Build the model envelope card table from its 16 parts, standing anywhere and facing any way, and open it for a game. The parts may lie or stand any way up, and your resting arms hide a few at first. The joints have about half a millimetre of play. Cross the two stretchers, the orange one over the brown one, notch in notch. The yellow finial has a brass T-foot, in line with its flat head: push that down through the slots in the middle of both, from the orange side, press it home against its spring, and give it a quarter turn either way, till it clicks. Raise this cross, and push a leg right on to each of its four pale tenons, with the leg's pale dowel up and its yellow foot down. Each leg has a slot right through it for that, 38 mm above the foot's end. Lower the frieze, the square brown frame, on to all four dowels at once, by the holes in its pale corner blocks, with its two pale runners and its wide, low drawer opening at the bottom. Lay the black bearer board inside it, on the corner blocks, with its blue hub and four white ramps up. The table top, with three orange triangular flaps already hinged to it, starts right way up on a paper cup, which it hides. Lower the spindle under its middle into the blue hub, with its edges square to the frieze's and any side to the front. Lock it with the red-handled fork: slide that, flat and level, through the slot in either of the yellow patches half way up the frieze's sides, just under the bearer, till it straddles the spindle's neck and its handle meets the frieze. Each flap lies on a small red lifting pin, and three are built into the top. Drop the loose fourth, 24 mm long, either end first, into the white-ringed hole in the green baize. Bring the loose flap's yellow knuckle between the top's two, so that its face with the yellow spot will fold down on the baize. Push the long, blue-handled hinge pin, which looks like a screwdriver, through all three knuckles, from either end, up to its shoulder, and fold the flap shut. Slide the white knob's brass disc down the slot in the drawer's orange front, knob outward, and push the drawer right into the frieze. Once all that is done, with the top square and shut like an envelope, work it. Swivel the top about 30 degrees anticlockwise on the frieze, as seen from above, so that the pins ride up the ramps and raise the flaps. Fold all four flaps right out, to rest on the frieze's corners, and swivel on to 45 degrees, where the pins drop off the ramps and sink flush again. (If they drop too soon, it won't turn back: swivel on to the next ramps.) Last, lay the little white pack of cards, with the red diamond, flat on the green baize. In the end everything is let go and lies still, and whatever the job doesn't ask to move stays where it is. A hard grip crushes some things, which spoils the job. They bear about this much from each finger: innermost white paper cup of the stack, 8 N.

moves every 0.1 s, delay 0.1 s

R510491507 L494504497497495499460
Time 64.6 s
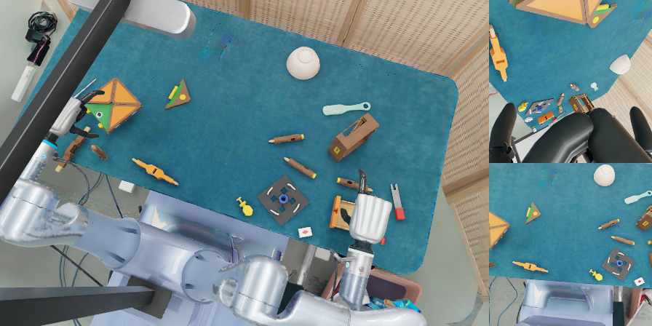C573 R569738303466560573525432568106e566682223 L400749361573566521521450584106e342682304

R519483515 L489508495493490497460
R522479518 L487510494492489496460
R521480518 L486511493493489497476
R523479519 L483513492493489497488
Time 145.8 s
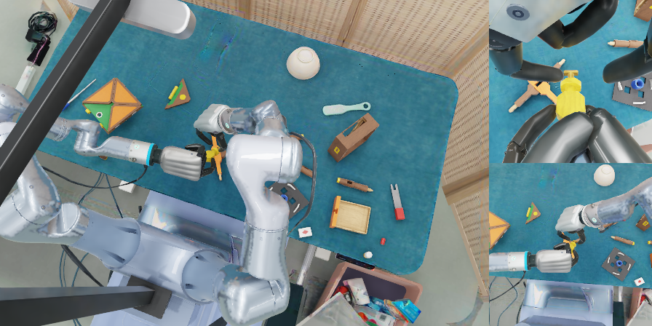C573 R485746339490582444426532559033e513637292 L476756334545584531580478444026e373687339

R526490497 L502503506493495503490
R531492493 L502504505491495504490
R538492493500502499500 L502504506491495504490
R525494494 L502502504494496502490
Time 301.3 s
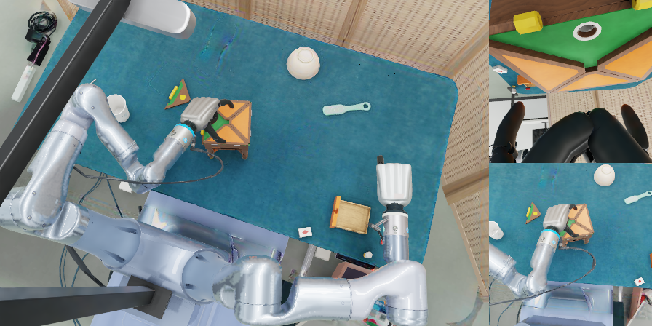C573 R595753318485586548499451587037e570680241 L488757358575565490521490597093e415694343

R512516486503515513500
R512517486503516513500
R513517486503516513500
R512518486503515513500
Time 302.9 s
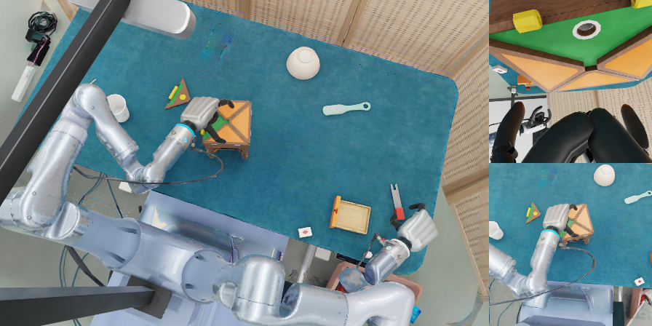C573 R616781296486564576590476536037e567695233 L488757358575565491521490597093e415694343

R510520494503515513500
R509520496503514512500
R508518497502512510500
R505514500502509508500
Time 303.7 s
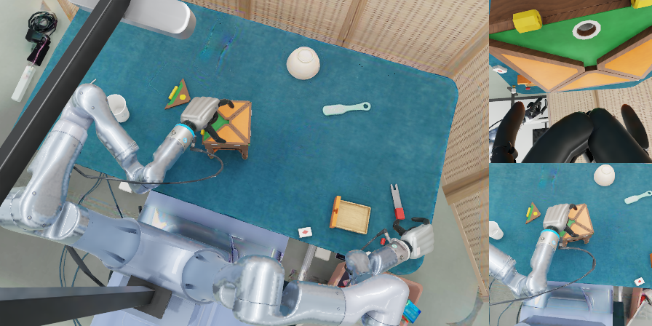C573 R621793294494557582599496510038e566700237 L488757358575565491521490597094e415694343

R501507503501503502500
R500507503500502503500
R500508503500502503500
R500505503
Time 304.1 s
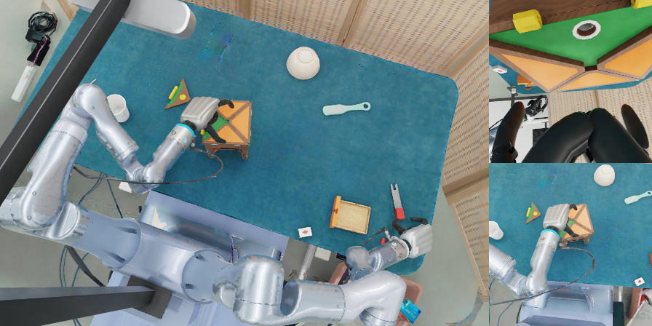C573 R622796294495557582600499506038e566702238 L488757358575565491521490597094e415694343

R499503502
hold
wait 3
R500507504
R500511507
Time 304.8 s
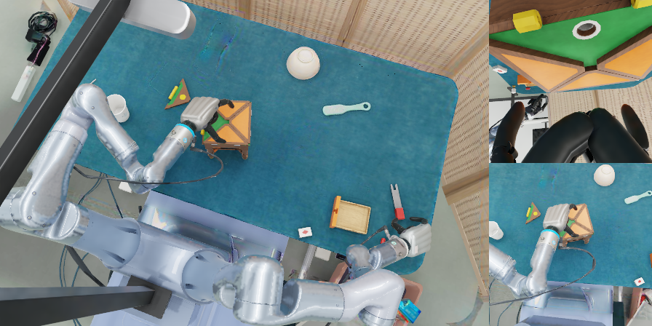C573 R622797295496557582600500505038e565703239 L488757358575565491521490597094e415694343

R498512508
R499507505
R499506503
R500505504
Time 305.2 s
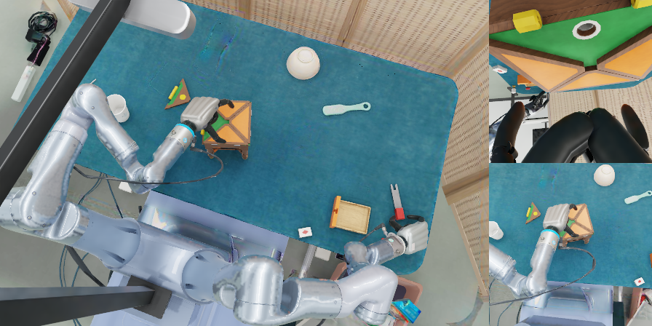C573 R621801297496557582600500505038e564707242 L488757358575565491521490597094e415694343

R499507505
R500505504
R499505503
R500505504
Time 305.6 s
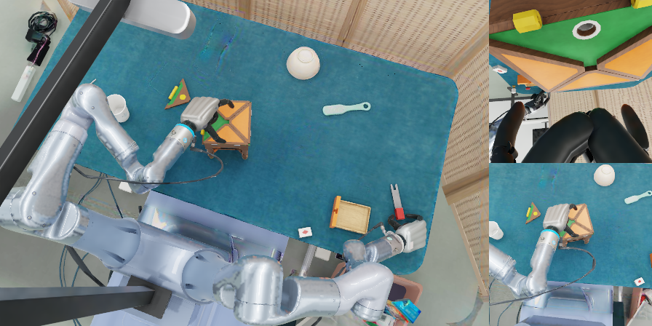C573 R621803298496557582600500505038e563709243 L488757358575565491521490597094e415694343

R499505503
R500502502
hold
hold
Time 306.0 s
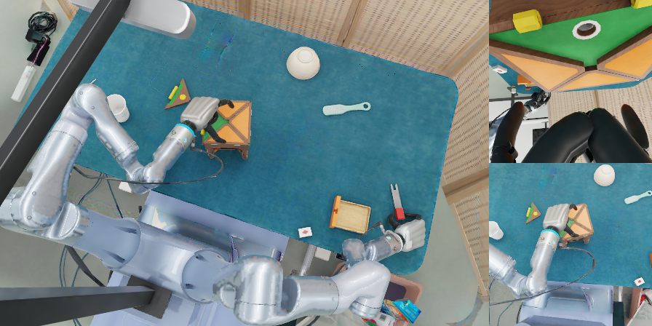C573 R621804299495557582600500506038e562710244 L488757358575565491521490597094e415694343

hold
hold
R500500500501500500460
R499500500500500500460
R499501499500501500484
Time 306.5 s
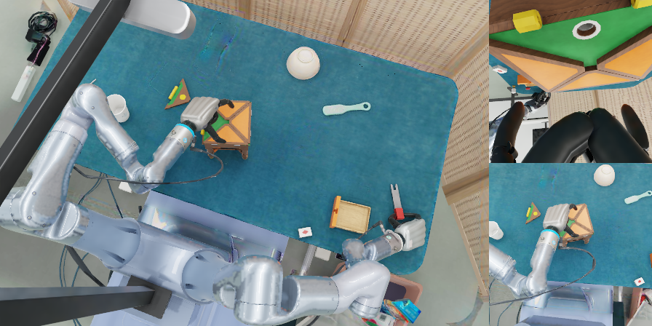C573 R621804300495556582600500506020e562710244 L488757358575565491521490597094e415694343

R500500499500501500483
R500500499500500500483
hold
hold
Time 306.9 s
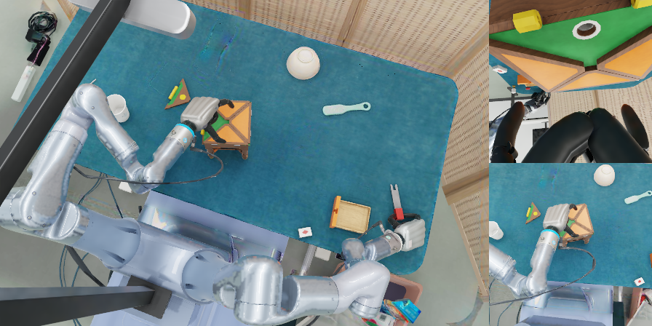C573 R621804299496556582600500505020e562710244 L488757358575565491521490597094e415694343

hold
hold
R500488500 L500500500500500500460
R500477500 L500500500500500500460
R497467504501496499490 L500500500500500500460
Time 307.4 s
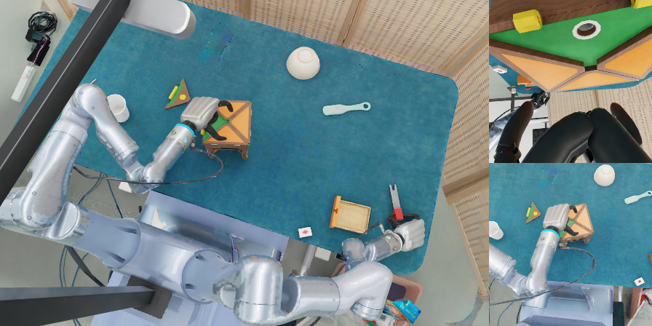C573 R620800299495557582600500506020e564706242 L488757358575565491521490597054e415694343

R489465507501491500490 L500500500500500500463
R491476505501492500490 L500500500500500500474
R485483508501490500490
R475486512501486501490
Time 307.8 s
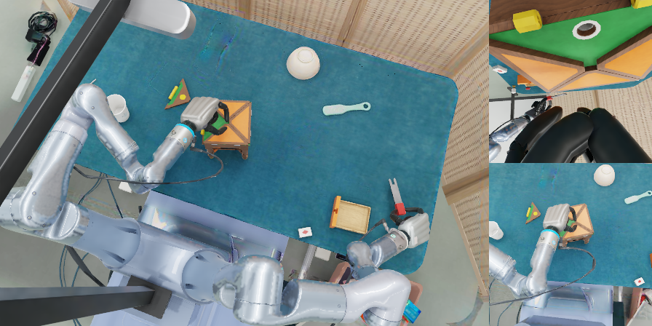C573 R616790302485556582598500518020e567697238 L488757358575565491521490597014e415694343

R478489511500488501490
R479491510500489500490
R473491513501486500490
R475493511501488501490
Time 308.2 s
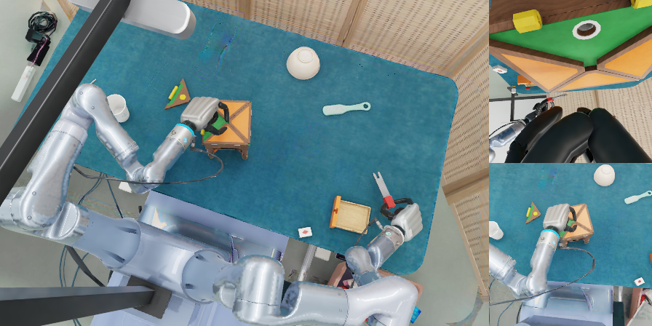C573 R605786307469555578593501536020e568693235 L488757358575565491521490597014e415694343

R476494511500488500490
R472493515501486500490
R475494514501488501490
R475495513500488501490e502494505 L500504500
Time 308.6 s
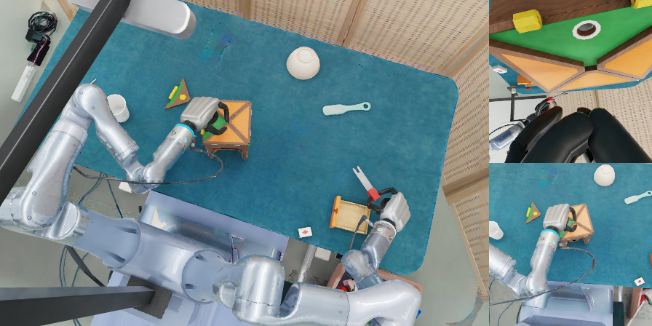C573 R595784312455554571585502552020e568691234 L488757358575565491521490597014e415694343

R472494515501486500490e502494507 L500508500
R473496514501487500490 L500509499
R473498513500488500490 L500509499
R470497515500486500490 L501510500
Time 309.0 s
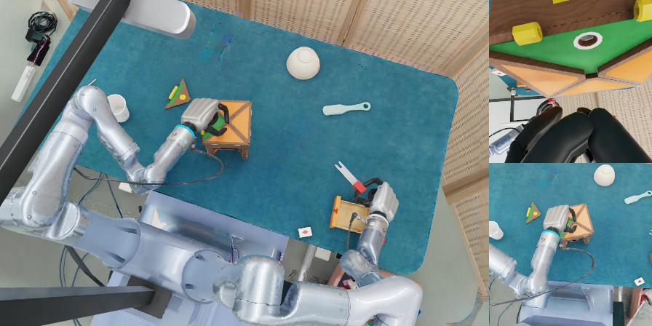C573 R585783317444553563575502566020e569689236 L488760358575565491521489597014e415696343

R472497515501487500490 L500509500
R474498514501487500490 L500508499
R471498515500486501490 L500508499
R473499514500487500490 L501508499
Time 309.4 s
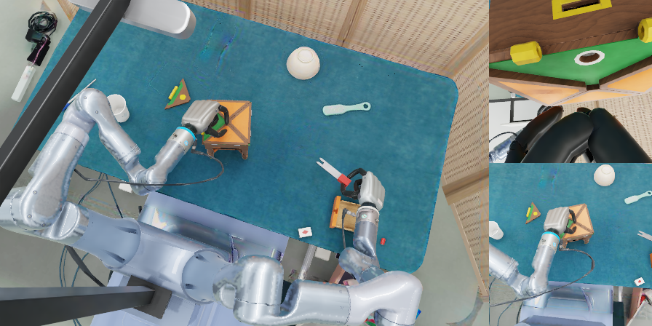C573 R573782323432552551561502579020e569689239 L488763358575565491521489597014e415698342

R473499514501487500490 L501506499
R470499515501486500490 L500506499
R473500513500487500490 L500505500
R474499514500487500490 L500504500
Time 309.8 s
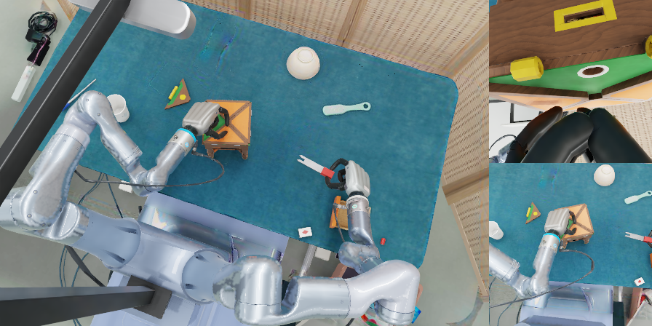C573 R562781329423551539546501589020e569689244 L488765358575565491521490597014e415699342

R470500515501485500490 L501504500
R473500514501487500490 L500504499
R477500512501488499490 L500503499
R478500512501488500490 L499503499
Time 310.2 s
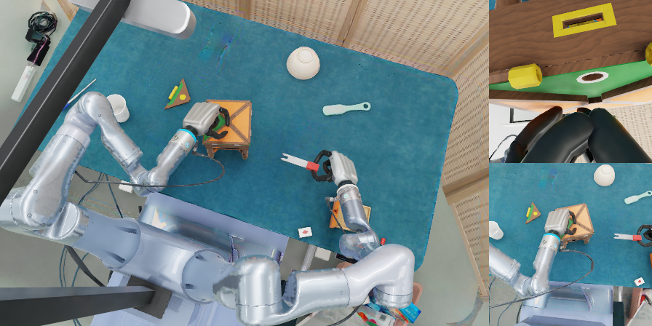C573 R552781333417551525529501596020e569689251 L488766358576565491521489597014e415699342

R478499512501489500490 L499503499
R485500508501492499490 L499503499
R488499507501493500490 L500503498
R489500506500493500490 L500502499
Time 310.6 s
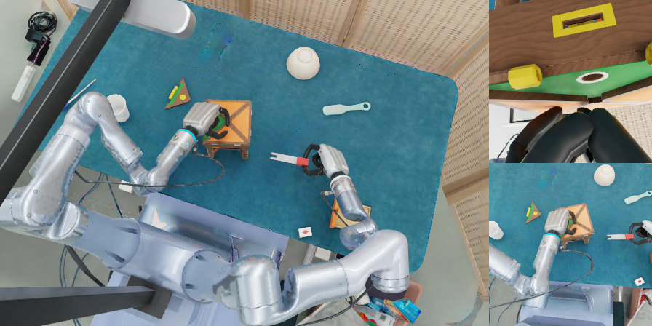C573 R546781337415550515518501598020e568690257 L488766358576565491521489597014e415700342

R490499506501493500490 L499502498
R491499505501494500490 L499502498
R492500504500495500490 L499502499
R492499504500495500490 L499502499
